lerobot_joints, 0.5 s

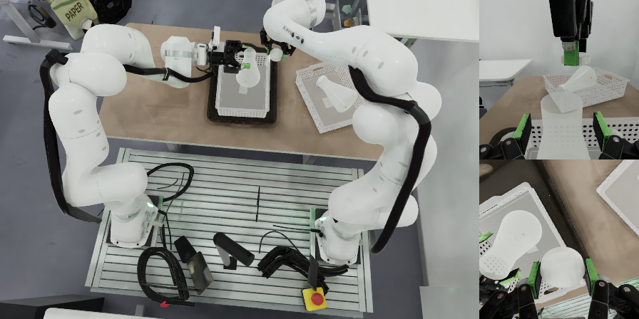R joints 1 17 33 -91 -9 105 58, 558 -100 206, -1 0 -100, -37 -93 0, 52. L joints 17 35 -38 -109 -89 117 143, 586 -5 146, 2 -100 0, -100 -2 0, 74. Camera -240 -9 1137, 37 1 -93, 8 -100 2
{"right_j1.pos": 0.9, "right_j2.pos": 17.2, "right_j3.pos": 33.4, "right_j4.pos": -91.2, "right_j5.pos": -9.4, "right_j6.pos": 105.1, "right_j7.pos": 58.4, "right_grip.pos": 63, "left_j1.pos": 16.7, "left_j2.pos": 35.1, "left_j3.pos": -38.2, "left_j4.pos": -108.8, "left_j5.pos": -89.4, "left_j6.pos": 117.5, "left_j7.pos": 142.7, "left_grip.pos": 91}

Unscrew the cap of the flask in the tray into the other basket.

{"right_j1.pos": -1.9, "right_j2.pos": 10.7, "right_j3.pos": 31.7, "right_j4.pos": -100.6, "right_j5.pos": -5.6, "right_j6.pos": 109.4, "right_j7.pos": 62.2, "right_grip.pos": 15, "left_j1.pos": 21.4, "left_j2.pos": 23.7, "left_j3.pos": -37.6, "left_j4.pos": -114.7, "left_j5.pos": -86.6, "left_j6.pos": 115.8, "left_j7.pos": 136.3, "left_grip.pos": 100}
